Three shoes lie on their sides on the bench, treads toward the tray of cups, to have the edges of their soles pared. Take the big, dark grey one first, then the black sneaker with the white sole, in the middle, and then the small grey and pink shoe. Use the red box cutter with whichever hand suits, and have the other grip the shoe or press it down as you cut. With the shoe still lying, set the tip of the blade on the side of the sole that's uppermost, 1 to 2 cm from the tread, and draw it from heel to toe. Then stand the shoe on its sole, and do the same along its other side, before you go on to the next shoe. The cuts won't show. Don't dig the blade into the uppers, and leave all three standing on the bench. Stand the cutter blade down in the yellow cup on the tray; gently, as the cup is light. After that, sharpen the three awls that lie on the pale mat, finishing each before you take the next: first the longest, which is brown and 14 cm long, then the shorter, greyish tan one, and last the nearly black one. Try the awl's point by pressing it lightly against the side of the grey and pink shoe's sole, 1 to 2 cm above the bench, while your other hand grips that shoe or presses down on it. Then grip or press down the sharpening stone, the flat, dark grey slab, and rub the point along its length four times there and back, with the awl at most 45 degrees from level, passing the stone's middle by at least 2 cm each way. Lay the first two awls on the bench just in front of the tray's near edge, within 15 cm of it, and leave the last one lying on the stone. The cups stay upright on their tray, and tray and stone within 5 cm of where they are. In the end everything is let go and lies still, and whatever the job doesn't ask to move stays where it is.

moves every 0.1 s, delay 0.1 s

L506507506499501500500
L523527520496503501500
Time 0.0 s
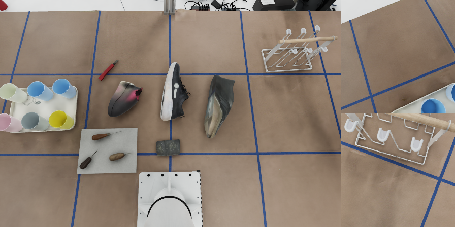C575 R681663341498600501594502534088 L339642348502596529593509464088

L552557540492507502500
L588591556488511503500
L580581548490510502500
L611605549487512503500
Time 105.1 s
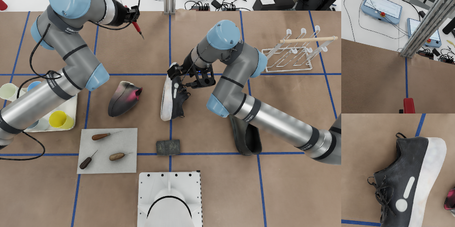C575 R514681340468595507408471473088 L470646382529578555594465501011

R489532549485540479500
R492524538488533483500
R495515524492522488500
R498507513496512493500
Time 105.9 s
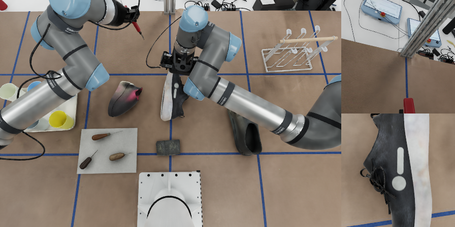C575 R512690353488599501401488511088 L470646382529578555594465501011

hold
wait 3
R499504499
R499508500
R499512500
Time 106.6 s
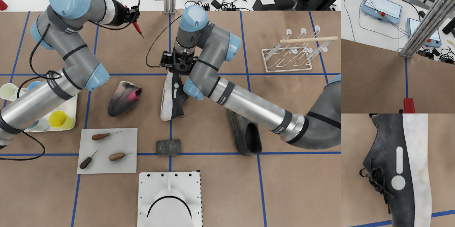C575 R511690353487599501401487511088 L470646382529578555594465501011

R499516499
R499518498
R499518498
R499518498
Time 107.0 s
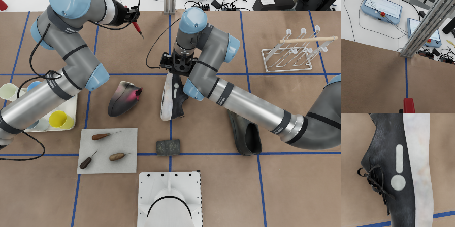C575 R511693354487599501401487511088 L470646382529578555594465501011

R499518499
R499517499
R499516499
R499515498
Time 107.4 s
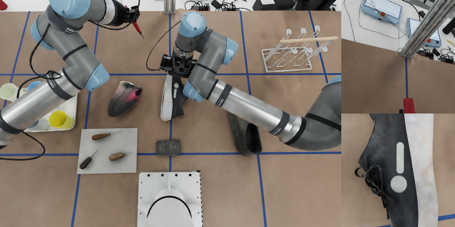C575 R511696354487599501401487511088 L470646382529578555594465501011

R498513498
R498512498
R498511498
R498510499
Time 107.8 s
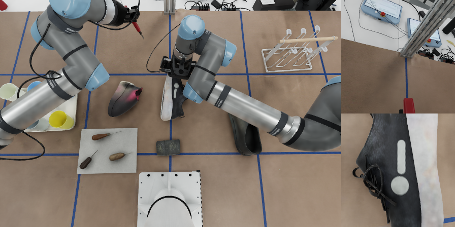C575 R511699354487599501401487511088 L470646382529578555594465501011

R498509499
R498508499
R498507499
R498507498
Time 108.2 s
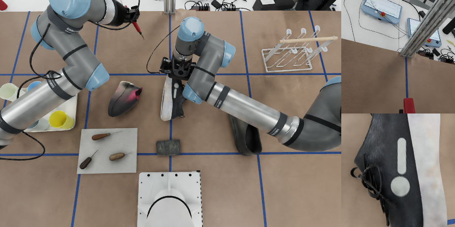C575 R511702354487599501401487511088 L470646382529578555594465501011

R498506498
R498506498
R498506498
R498506499
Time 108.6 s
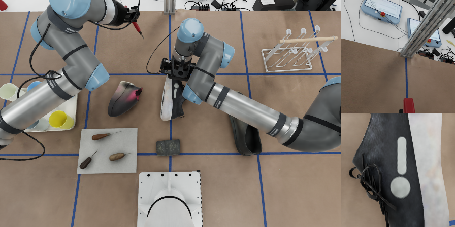C575 R511703354487599501401487511088 L470646382529578555594465501011

R498506499
R498505499
R498505498
R498505498
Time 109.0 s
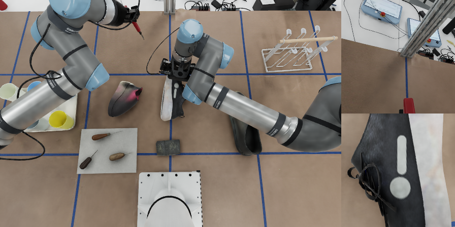C575 R510704354487599501401487511088 L470646382529578555594465501011

R498505498
R499505498
R499504498
R499503499
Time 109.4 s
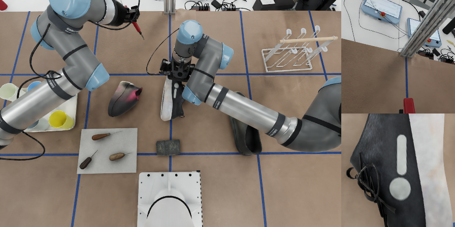C575 R510705354487599501401487511088 L470646382529578555594465501011

R499503499
R499502499
R499502498
R499501499
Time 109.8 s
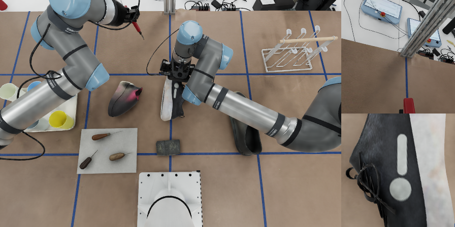C575 R510705354488599501401488511088 L470646382529578555594465501011

hold
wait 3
R500499500500500500460
R500500500500500500460
R500500500500500500460
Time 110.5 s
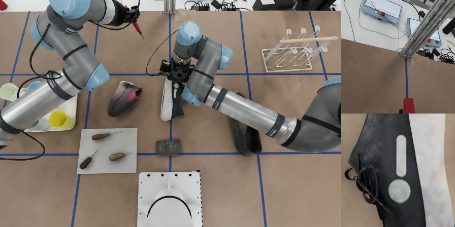C575 R510705353488599501401488511088 L470646382529578555594465501011

hold
R500500500500500499460
R501501499500500499460
R502501499500500499460
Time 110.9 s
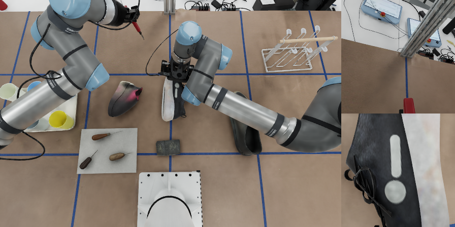C575 R510705354488599501401488511073 L470646382529578555594465501011

R502501500500500500460
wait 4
R501497500
R501493499
R501481499
R501469500
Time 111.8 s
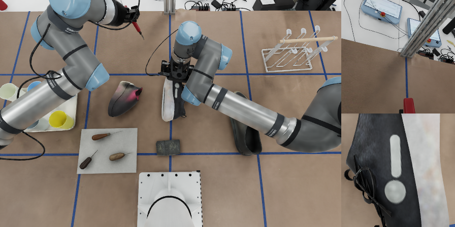C575 R510705353488599501401488511073 L470646382529578555594465501011

R502472501
R503478502
R502487502
R502493502
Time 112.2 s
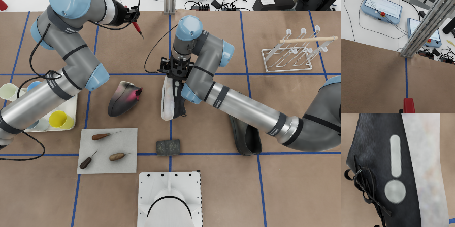C575 R510698353488599501401488511073 L470646382529578555594465501011

R502497501
hold
hold
R500502500
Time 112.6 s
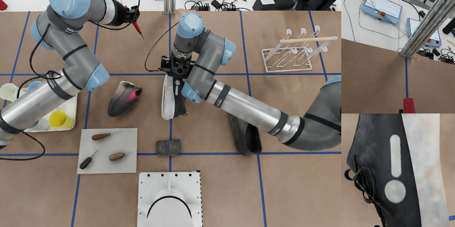C575 R510697353488599501401488511073 L470646382529578555594465501011

R500502500
R499502500
R499502500
R500502500
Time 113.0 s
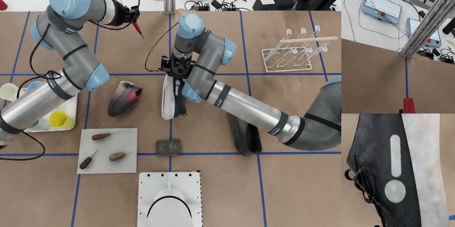C575 R510697353488599501401487511073 L470646382529578555594465501011

hold
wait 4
R499499498500497500490
R498499498500494500490
R498498496500487500490
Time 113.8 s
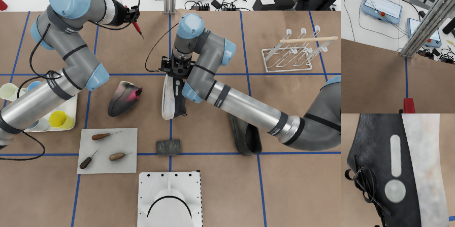C575 R510698353488599501401488510073 L470646382529578555594465501011

R497497494500481500490
R496497493500475500490
R496496492500471500490
R496497491500469500490
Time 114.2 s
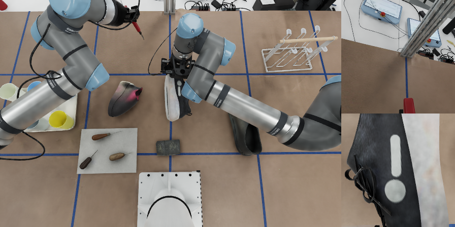C575 R510697352488599500401488497073 L470646382529578555594465501011

R496497491500467500490
R496497491500467500490
R496497491500466500490
R496497491500466500490
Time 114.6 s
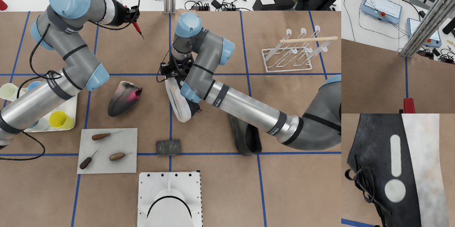C575 R509697350489599496405488471073 L470646382529578555594465501011

R496497491500466500490
R496498491500466500490
R496498491500466500490
R496498491501466500490
